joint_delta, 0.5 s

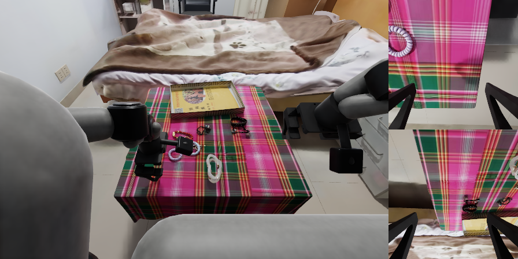R joints 49 97 99 -141 18 -51 -89, 348 -200 216, 32 -1 -95, 2 100 -1, 89. L joints -55 72 -75 -141 -6 58 -57, 351 177 83, 1 0 -100, -100 0 -1, 89. Torso joints 320. Base. Camera 64 62 528, 70 1 -72, 0 -100 -1

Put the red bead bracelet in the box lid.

B520486500
